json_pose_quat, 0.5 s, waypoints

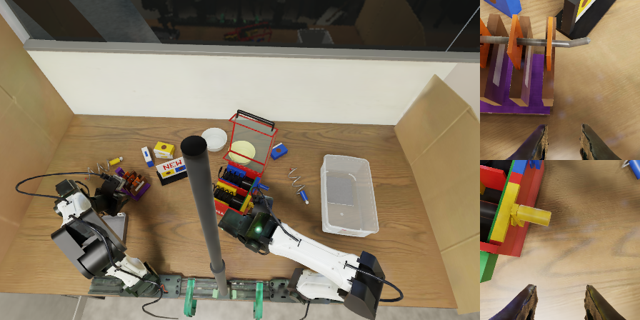R 182 -106 177, 53 -14 -84, -19 -98 4, 33. L 284 385 104, 59 -37 -72, -45 -89 8, 24. Camera -112 -36 1008, 54 0 -84, 3 -100 2
{"right": {"position": [0.182, -0.106, 0.177], "rotation": [0.047, 0.954, -0.086, 0.283], "gripper": 0.033}, "left": {"position": [0.284, 0.385, 0.104], "rotation": [0.124, 0.906, -0.201, 0.350], "gripper": 0.024}}

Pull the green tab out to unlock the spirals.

{"right": {"position": [0.182, -0.037, 0.156], "rotation": [0.055, 0.938, -0.170, 0.297], "gripper": 0.034}, "left": {"position": [0.287, 0.393, 0.122], "rotation": [0.093, 0.898, -0.219, 0.369]}}
